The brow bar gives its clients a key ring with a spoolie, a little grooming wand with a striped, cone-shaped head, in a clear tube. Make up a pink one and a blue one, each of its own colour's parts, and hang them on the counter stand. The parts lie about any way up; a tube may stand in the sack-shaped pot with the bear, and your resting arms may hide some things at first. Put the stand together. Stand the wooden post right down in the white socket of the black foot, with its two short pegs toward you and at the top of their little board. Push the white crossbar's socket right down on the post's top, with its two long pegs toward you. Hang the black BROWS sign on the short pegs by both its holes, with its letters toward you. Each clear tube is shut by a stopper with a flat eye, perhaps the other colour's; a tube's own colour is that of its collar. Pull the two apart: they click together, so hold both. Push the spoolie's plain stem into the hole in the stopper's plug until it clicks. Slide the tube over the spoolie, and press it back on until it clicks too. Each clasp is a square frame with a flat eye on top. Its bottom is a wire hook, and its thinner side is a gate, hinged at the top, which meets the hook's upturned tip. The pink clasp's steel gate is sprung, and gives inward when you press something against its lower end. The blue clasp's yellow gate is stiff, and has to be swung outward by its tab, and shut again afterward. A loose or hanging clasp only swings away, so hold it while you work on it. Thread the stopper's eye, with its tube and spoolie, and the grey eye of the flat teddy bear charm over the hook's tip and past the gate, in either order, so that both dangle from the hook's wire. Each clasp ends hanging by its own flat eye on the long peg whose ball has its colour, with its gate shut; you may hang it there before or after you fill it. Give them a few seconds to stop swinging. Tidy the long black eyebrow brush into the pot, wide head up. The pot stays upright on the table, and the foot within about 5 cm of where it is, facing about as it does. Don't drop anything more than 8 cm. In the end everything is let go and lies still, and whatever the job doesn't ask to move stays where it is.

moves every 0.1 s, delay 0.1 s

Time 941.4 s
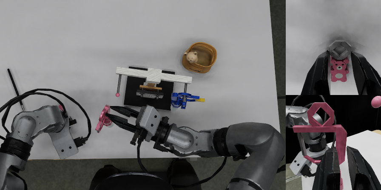C579 R478714281408500538538513592012e556690261 L444760277499600502408500462027e426700239

L501501497
L501502497
L501501497
L501501498
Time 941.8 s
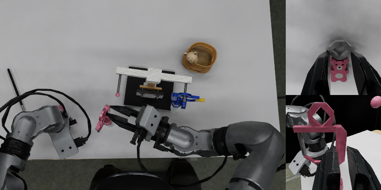C579 R477714281407500538538513592012e556690261 L445760277499600502408500462027e426699238

L501501498
L501501497
L501501498
R504501501501503502490 L500484499
R509502502502506503490 L499467501500500501490
R516503501505511507490 L502465505501496497490
R520502502508513509490 L507472510502490492490
R521501503509516510490 L512475511501482485490
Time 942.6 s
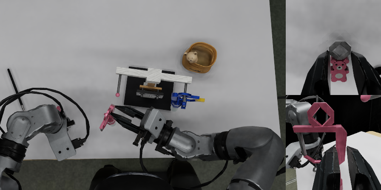C579 R482717282413494549548513587012e557694258 L446752276503600499409502459027e424697237

R519499503510516509490 L514471512500477481490
R515497504509517508490 L515467513500474479490
R513497505508517507490 L517466514500473478490e491486494
R508496505506518506490 L516465514500473478490e491485492
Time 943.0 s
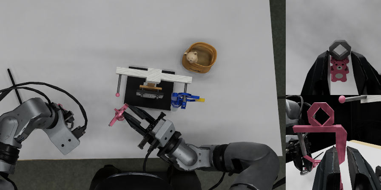C579 R488716283426480564564510577012e556702251 L451744278526597500427520435027e422695235

R506496506505519505490 L517465514500473477490
R502496507504520503490 L519466513500473476490
R500496507504520502490 L517464516500473477490
R498496507503520501490 L516463516500473478490
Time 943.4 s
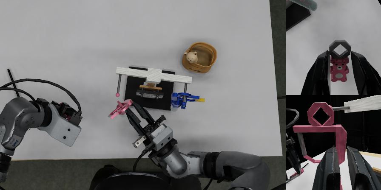C579 R489714286445473579579512560012e552708246 L457735280549587508458532415027e420692231

R497496507502520501490 L516462516501473478490
R498498506501517500490 L515462515501473478490
R499499504501513500490 L515462516501473478490
R500501501501508499490 L515462515500473478490
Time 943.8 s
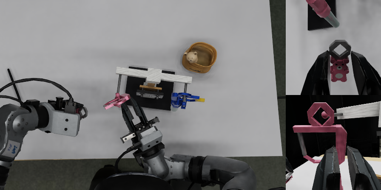C579 R488713289463470588590512542012e547711244 L463725283565571525497535406027e420692226

R499501498500503499490 L515463514500473478490
R499502497 L511469512500478482490
R499502496 L508475509501483486490
R499502496 L503484506501490494490
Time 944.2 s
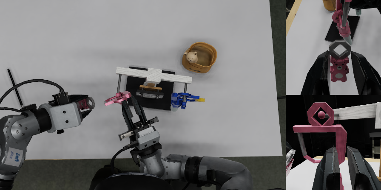C579 R489713290466469589591511539012e545712244 L468715286571556542530530409028e420695223

R499502496 L500491504501495498490
R498501497 L498495503
R498500497 L498495503
R499500498 L498495503
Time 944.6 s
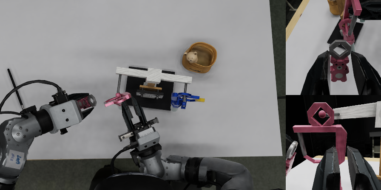C579 R488713289466470589591511539012e545712243 L468714287571554544535528410028e421695222

L498495503
L499496502
L499497502
hold
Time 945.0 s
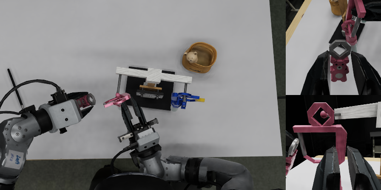C579 R488713289465470589591511540012e545712243 L468713287571554546535529411028e421695222

hold
hold
hold
hold
